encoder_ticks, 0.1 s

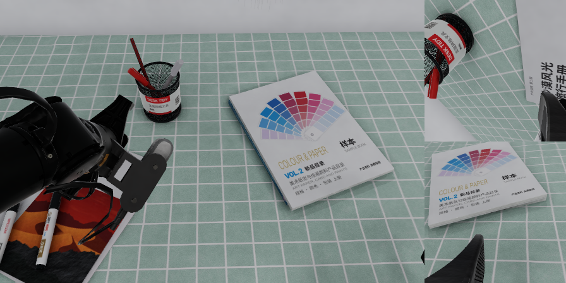R joints 5 1 1 9 21 -2, 161 -290 133, 92 11 -37, 8 -99 -10, 100. L joints -35 78 -55 33 41 72, 334 178 151, 57 6 -82, -70 55 -45, 14. Camera 17 39 569, 61 -2 -79, -4 -100 0
2107,2056,2063,2153,2283,2026,100,1654,2932,1422,2420,2519,2870,14

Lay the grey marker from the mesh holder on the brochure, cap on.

2107,2056,2063,2153,2283,2026,100,1625,2898,1582,2451,2498,3069,0
